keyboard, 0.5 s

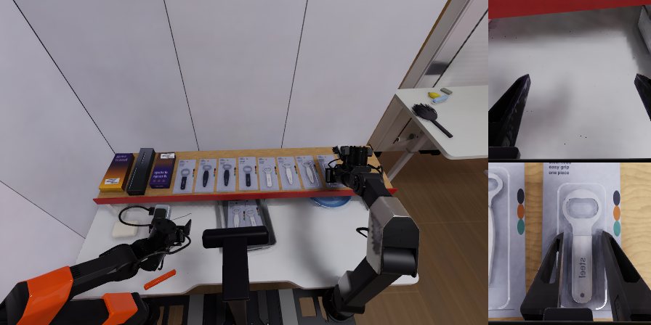R 327 676 516, -2 71 70, 100 -1 4, 31. L -238 701 333, 5 58 81, 100 0 -6, 92. Camera 840, -1 77 64, 100 1 0

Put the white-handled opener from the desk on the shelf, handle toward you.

R> r25 s11
